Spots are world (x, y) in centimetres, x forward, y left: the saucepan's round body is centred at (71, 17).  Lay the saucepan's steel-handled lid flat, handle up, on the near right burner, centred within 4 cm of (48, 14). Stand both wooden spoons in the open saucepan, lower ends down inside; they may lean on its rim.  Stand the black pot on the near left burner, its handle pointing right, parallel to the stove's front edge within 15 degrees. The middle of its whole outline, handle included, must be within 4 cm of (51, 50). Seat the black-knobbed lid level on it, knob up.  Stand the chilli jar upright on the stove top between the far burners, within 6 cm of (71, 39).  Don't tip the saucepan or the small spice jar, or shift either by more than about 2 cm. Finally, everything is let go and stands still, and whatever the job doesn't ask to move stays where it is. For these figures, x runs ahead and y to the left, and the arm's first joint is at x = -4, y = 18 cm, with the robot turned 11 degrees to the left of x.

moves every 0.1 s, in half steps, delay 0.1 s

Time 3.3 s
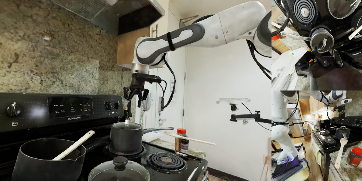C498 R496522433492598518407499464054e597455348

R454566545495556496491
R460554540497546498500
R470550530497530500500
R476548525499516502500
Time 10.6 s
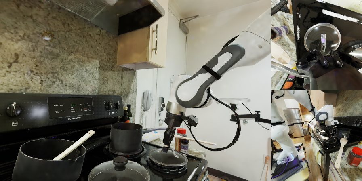C498 R538564411483598507457499410045e624443335

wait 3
R511478506
R520458510
R547428528
R571402546502498501500
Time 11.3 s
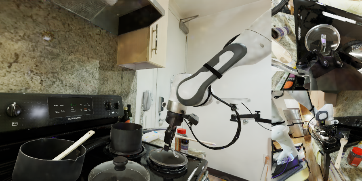C498 R540561412484598507457499410045e627442334

R607416567502486507500
R632442581503474510500
R648476589503468512500
R651500585502466514500
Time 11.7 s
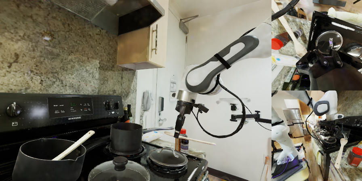C498 R558549424481598507465500406045e637441332

R644512581501464516500
R640514580502464517500
R628510579504464515500
R620506583505466514500
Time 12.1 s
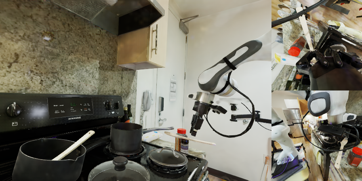C498 R582551436472596503482498402045e643442333

R598502579504472511505
R582502577505476506505
R558504566505482504500
R540506557504486501500
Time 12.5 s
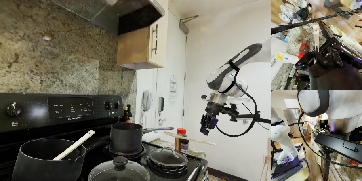C498 R597551442466594500493498400050e644442335

R521506546503492500500
R508506536
R503504530
R501502526
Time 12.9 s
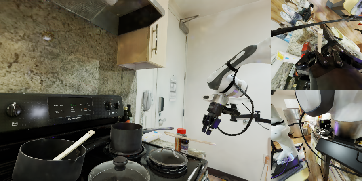C498 R600552446466594499498498400050e641442338

R499502524
R500500523
R500502520
R502502514
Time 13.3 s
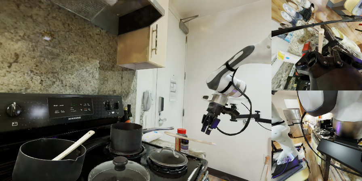C498 R600552447465594500498499400050e639442339

R501502508
hold
hold
R498498496
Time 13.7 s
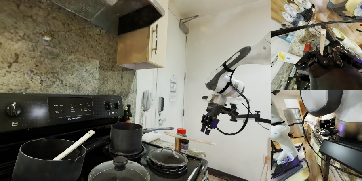C498 R601552449466594500498499400050e637443340

R498498496
R498498496
R498498496
R498498496
R498498496
R498498496
R498498496
R498498496
R500498497
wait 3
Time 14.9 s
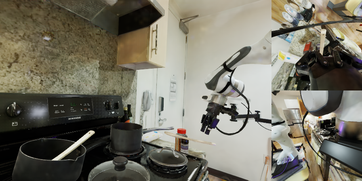C498 R600552449466594500498499400050e637443340

hold
R500502497
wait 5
R506518499
R511536496501500498500
R512556497
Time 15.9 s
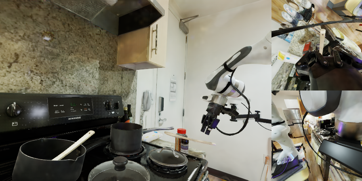C498 R600553448466594499498498400050e637443340

R514570501504502495500
R510574507504502495500
R503574512502500494500
R500562517502500494500
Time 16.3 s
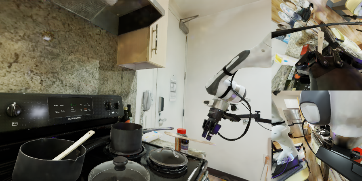C498 R601561445465594499497498400050e635443342

R500550520503500492500
R499536522505498494500
R500522520505498494500
R500514520506498495500
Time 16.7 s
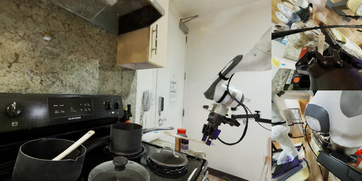C498 R600566445466594498497497400050e631444344

R500508520506500495500
R501508518505500496460
R500508517505500496460
R499508514502498497460
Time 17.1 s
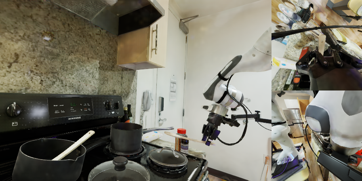C498 R600566446466594500497499400037e630444345

R500508510502498497464
R501506508501500498473
R502502507501500498476
R504500505498500499476
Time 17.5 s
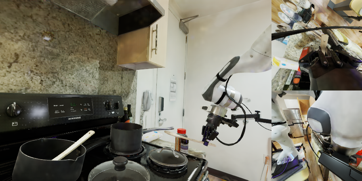C498 R600568447467594500498500400024e629444346

R503500502498500499477
hold
hold
R501498496
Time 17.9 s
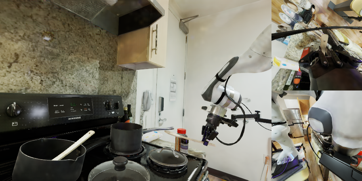C498 R600568448468595501498500400024e629444346

R501498496
R501498496
R499498494
hold
hold
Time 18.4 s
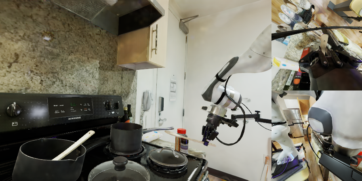C498 R601568448468595500498500400024e628444346

hold
hold
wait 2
R503488500500500490490
R506480502501500478490
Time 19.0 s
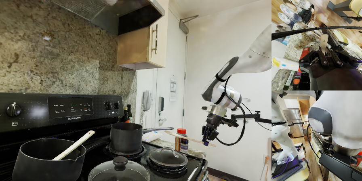C498 R601568448469595500498499400024e629444346

R507472498500500470490
R504464495501502466490
R502460484501484476490
R501460476501468486490
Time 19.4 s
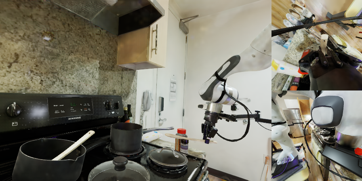C498 R603564448486599499502499400024e630444344

R499444472501460496490
R499428472501458498490
R486386479502470501490
R474350488502482504490
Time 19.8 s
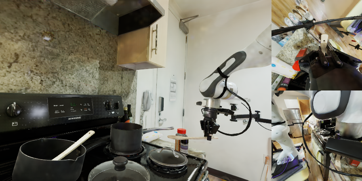C498 R604556445492600496520497402024e634443341

R427352500507494500490
R388368509512502494490
R352402511514506488490
R331428516513508482490
